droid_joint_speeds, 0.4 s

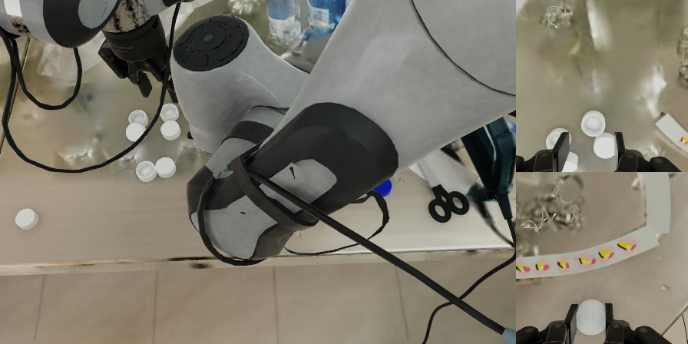R joints 65 24 -7 -128 6 152 107, 296 74 14, 1 0 -100, -81 -58 0, 30. L joints -10 13 -10 -136 5 148 -4, 477 206 64, 0 0 -100, -34 -94 0, 47. Camera -17 8 700, 47 7 -88, -3 -99 -10

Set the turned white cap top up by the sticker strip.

[-0.01, 0.00, 0.01, 0.00, -0.01, 0.00, 0.01, 1.00, 0.00, 0.00, 0.00, 0.00, 0.00, 0.00, 0.00, 0.47]
